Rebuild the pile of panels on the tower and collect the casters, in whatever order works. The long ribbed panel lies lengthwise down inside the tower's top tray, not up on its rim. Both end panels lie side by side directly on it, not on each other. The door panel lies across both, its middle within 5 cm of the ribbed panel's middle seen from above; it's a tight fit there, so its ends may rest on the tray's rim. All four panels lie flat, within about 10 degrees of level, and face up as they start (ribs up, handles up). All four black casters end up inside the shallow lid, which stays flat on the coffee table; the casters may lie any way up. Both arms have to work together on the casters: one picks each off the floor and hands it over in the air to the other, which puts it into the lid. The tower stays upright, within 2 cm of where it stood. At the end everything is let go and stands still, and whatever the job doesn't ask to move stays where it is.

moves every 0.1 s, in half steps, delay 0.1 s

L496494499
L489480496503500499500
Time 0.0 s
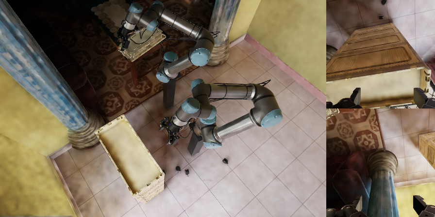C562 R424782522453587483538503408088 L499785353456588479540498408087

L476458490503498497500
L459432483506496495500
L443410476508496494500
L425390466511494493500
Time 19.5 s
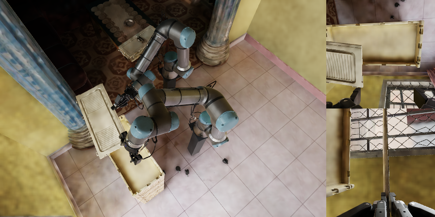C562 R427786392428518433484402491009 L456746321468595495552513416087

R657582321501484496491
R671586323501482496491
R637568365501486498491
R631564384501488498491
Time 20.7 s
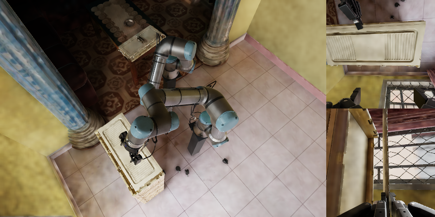C562 R461803359437520425483402488009 L456746321468595495552513416087

R497498501
R495498503
R495498503
R495498503
R497498503
R497498503
R497498503
R497498503
R497498503
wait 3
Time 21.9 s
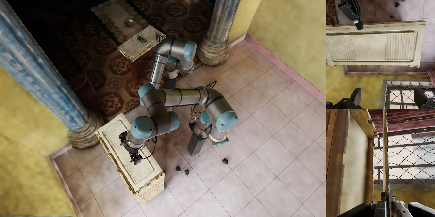C562 R460802359437520425483402488009 L456746321468595495552513416087

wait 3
R501512498
R500524500
R498534499500502500491
R498544499
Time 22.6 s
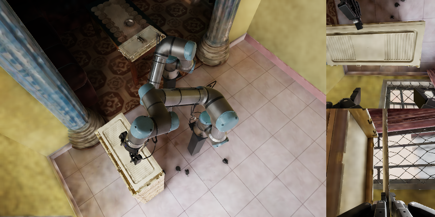C562 R460803359437520425483402488009 L456746321468595495552513416087

R498546499503502499491
R498546499503502497491
R499544497504502495491
R499544497504502493491
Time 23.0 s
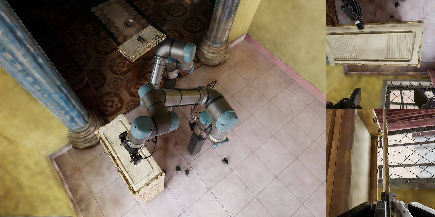C562 R460809359436521426482402488009 L456746321468595495552513416087

R499544497504500493491
R501544498504500493491
R501544498504500493491
R499546497504500493491
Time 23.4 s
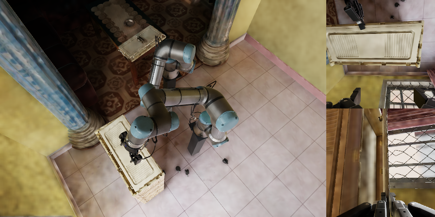C562 R460813359437524426479403486009 L456746321468595495552513416087

R497536497507500492491
R495526494507500490491
R494518494508500488514
R492510493508500488505
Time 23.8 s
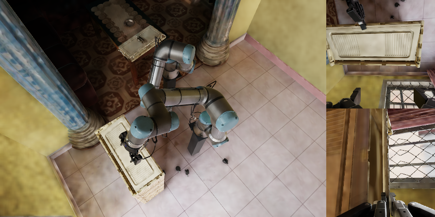C562 R459817359438528427476404483009 L456746321468595495552513416087

R492502493509500486510
R490502493511500485510
R492502493515500479509
R491500495516500476500
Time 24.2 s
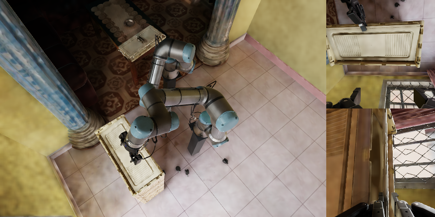C562 R458817358440535428470407480017 L456746321468595495552513416087

R493500496517500472507
R493500496520500471505
R497500497517500472506
R499500497517500472505
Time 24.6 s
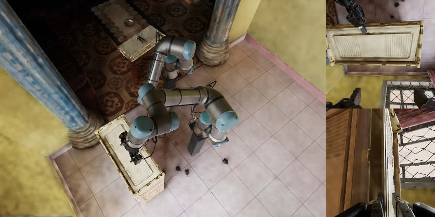C562 R457818357445549432459413472023 L456746321468595495552513416087

R507496504512500481500
R514494509509500486500
R521492515504500493500
R526490517
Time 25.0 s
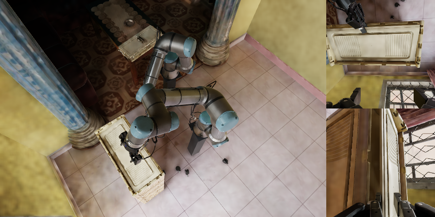C562 R458817358449555434453418468026 L456746321468595495552513416087

R531486520
R536480524
R542448528500500500521
R547416531500500500521
